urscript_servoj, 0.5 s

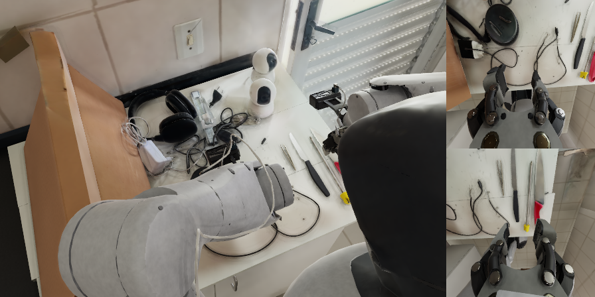R joints 59 -49 -46 -117 56 52 41, 402 -193 144, 27 -1 -96, 0 -100 1, 50. L joints 111 75 -131 -127 -105 35 3, 363 78 139, 42 -7 -91, 0 -100 7, 49. Camera -1 261 956, 52 -20 -83, -36 -93 0
servoj([1.0288, -0.8534, -0.8010, -2.0366, 0.9730, 0.9022, 0.7227]) # right
rq_move(150) # right
servoj([1.9334, 1.3058, -2.2804, -2.2240, -1.8381, 0.6175, 0.0526]) # left
rq_move(150) # left

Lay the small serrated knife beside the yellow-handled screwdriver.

halt
